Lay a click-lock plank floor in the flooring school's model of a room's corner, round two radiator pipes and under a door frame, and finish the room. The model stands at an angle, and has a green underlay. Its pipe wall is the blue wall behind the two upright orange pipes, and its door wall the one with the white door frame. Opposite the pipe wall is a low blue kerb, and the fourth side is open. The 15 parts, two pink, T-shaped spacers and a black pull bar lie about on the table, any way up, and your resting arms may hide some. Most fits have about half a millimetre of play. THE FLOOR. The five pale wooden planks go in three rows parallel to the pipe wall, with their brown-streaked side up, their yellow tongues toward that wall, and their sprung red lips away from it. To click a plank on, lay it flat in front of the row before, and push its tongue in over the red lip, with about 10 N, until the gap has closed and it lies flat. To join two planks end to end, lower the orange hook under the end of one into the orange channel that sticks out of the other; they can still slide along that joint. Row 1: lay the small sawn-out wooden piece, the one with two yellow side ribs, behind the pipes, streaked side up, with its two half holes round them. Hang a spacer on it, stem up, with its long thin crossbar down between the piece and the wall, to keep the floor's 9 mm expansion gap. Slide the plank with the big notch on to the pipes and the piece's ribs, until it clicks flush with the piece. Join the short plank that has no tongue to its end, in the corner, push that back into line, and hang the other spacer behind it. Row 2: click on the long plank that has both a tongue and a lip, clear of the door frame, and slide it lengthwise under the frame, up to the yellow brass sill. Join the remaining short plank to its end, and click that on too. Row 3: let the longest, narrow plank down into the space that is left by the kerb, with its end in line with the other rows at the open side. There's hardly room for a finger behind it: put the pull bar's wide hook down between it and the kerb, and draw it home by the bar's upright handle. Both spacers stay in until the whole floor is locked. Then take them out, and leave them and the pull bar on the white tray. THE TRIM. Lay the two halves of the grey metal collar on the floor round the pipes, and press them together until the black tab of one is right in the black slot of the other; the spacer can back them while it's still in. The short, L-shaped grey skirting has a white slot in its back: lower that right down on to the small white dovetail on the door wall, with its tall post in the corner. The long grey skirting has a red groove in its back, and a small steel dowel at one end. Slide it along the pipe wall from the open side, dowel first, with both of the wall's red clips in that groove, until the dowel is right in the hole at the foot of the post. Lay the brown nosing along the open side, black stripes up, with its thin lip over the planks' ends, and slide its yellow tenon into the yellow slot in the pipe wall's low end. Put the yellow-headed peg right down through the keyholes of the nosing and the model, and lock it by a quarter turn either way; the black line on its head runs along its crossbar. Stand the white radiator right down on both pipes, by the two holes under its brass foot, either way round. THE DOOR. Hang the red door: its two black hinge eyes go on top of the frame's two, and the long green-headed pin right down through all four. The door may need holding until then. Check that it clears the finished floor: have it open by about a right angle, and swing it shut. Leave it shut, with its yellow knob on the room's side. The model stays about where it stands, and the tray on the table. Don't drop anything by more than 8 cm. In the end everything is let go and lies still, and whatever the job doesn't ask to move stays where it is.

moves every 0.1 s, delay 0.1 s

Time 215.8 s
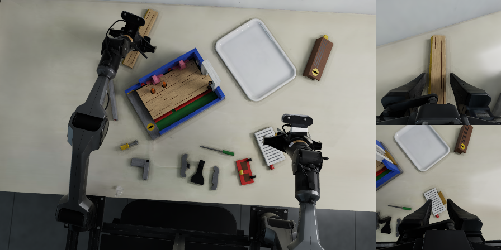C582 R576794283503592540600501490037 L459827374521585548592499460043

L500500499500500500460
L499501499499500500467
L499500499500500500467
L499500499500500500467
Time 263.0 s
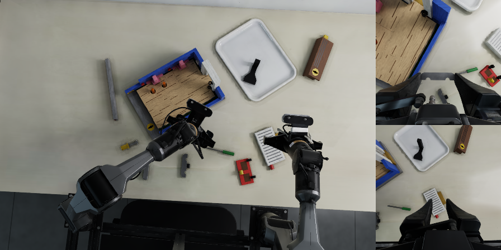C582 R576795283503592540600501490034 L504812292514597520590496456079

L448481570516444503490
L447481567518445502490
L448484559518451501490
L451487552518457501490
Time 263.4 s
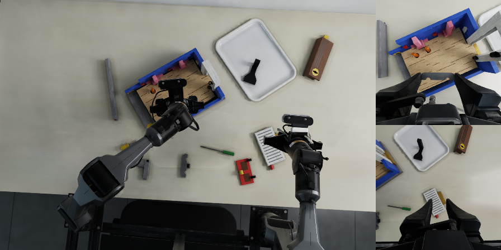C582 R576795283503592540600501490034 L487807316489591540597502523079

L461499538514470501490
L470509529509480502490
L482512520505490501490
L489512515503496501490
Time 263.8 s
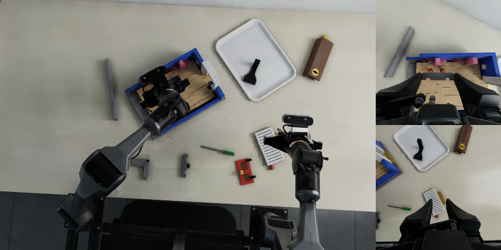C582 R576795283503592540600501490034 L476810325475587543587500549079

L494505510503499501490
L497501508503500501490
L497498506
L497498506
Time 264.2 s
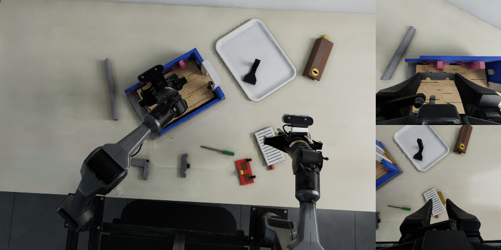C582 R576795283503592540600501490034 L476812326475586544587500550079

L497498506
L497498506
L497497506
L497497505
L498498505
L498498504
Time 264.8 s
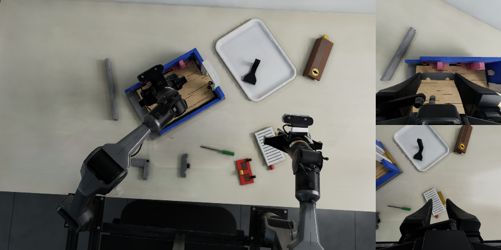C582 R576795283503592540600501490034 L475811326474586545587500550079

L498498504
L498498504
L498498504
L498498504
L499499503
L500499502
hold
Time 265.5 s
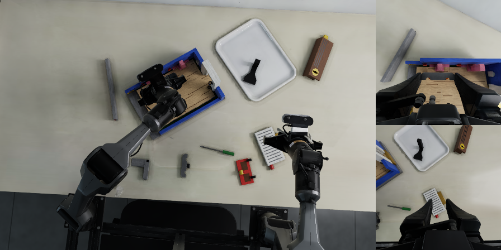C582 R576795283503592540600501490034 L475811327474585545587500550079

hold
L500504502
L500509504
L500508503
L499505501
L499502500
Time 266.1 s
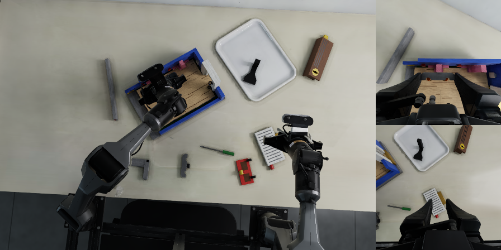C582 R576795283503592540600501490034 L475813328474585546587500550079

hold
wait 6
L499501499
L500502500
L500503500
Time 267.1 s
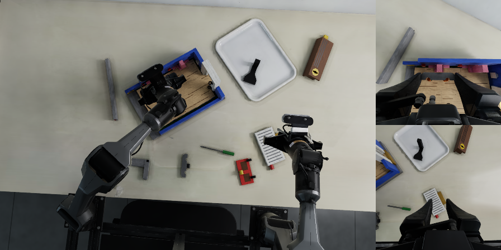C582 R576795283503592540600501490034 L475814328474585545587500550079

L500504500
L501505500
L501507500
L501505500
